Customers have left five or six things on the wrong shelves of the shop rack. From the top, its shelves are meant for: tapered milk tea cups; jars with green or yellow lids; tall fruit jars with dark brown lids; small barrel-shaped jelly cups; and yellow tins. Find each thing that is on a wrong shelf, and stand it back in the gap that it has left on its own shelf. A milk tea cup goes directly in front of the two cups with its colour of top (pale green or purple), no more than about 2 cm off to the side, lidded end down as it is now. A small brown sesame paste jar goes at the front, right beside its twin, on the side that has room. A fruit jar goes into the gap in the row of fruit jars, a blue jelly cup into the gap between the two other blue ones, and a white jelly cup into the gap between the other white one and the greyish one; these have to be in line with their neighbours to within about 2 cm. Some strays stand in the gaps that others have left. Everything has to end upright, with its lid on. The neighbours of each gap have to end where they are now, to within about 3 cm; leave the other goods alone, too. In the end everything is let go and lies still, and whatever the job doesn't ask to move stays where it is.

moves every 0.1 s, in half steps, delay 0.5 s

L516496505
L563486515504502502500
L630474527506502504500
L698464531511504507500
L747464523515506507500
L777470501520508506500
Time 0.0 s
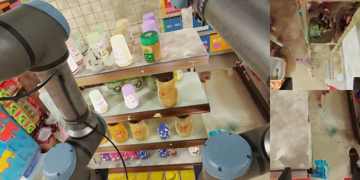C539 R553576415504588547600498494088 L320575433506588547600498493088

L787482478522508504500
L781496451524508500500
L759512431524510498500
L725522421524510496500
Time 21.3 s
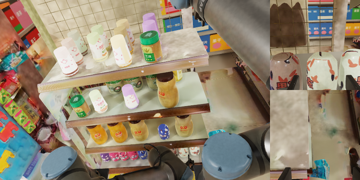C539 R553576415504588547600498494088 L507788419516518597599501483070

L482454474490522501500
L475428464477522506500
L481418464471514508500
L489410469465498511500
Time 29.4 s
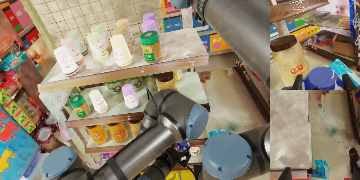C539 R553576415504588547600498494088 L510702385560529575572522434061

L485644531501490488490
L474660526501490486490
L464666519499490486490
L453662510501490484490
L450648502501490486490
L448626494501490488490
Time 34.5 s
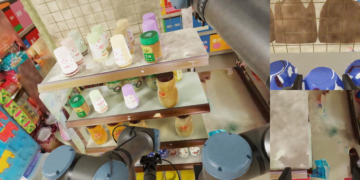C539 R553576415504588547600498494088 L456788433505527596600500495061

L501500508
L501500508
L501500508
L501500508
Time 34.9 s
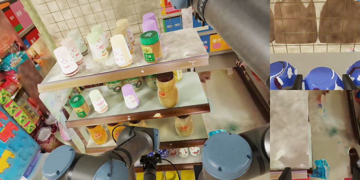C539 R553576415504588547600498494088 L456788434505527596600500495061

L501502508
L501502508
L501502508
L502502504498500500514
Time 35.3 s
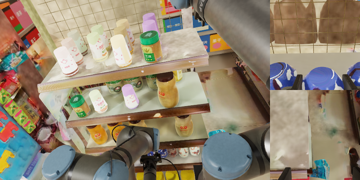C539 R553576415504588547600498494088 L456788435505527596600500495061

L502502504498500500509
L500502502498500500509
hold
hold
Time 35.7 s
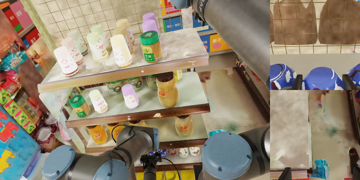C539 R553576415504588547600498494088 L457788436505527596600500495061

hold
hold
hold
hold
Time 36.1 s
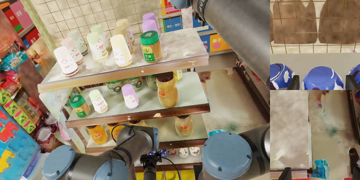C539 R553576415504588547600498494088 L457788437505528596600500495069

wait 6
L501500490
L500500478
L499500466
L497502462
L497502462
L497502464
L497502464
L497502464
L501504464
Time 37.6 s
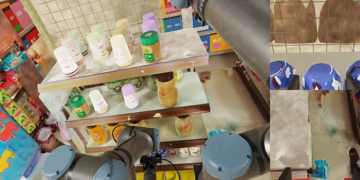C539 R553576415504588547600498494088 L457788432505528596600500495069

L505504464502500500500
L509504467
L516502473506504501519
L524500478508508501519
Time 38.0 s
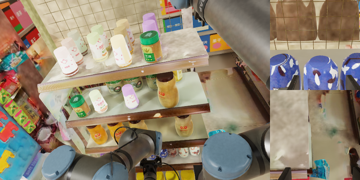C539 R553576415504588547600498494088 L456788427505528596600500495069

L530500480510510501518
L528498482508510501500
L530488482510512499500
L534478483512516499500
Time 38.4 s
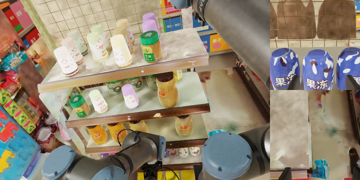C539 R553576415504588547600498494088 L458788421505526596600500495070

L553460472518524496500
L565448463520530496500
L580436453523534492500
L582432451523536492500
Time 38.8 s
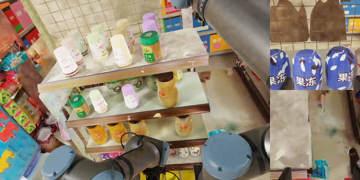C539 R553576415504588547600498494088 L463788419511521597599501488088

L587426447525536488500
L587426447525536488500
L591424443521536488500
L595422446515534487500
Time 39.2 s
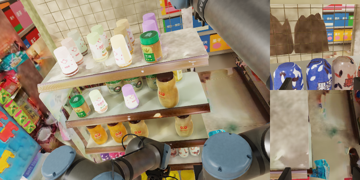C539 R553576415504588547600498494088 L474779413528508596596501472088

L594424452500528496500
L594426458490520503500
L579432472477510516500
L568438482470504522500
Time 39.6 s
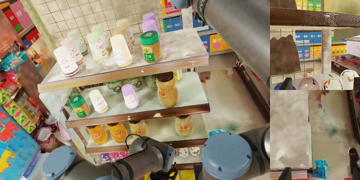C539 R553576415504588547600498494088 L488767405547494588588500453088

L544442498466498527500
L534442505466496527500
L523436508466494525500
L521430508466494525500
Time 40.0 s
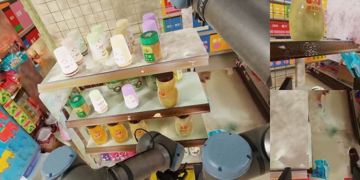C539 R553576415504588547600498494088 L504754396560493580580498440088

L511410509468490523500
L503394510468486523500
L485380511477480516500
L473376512485476511500
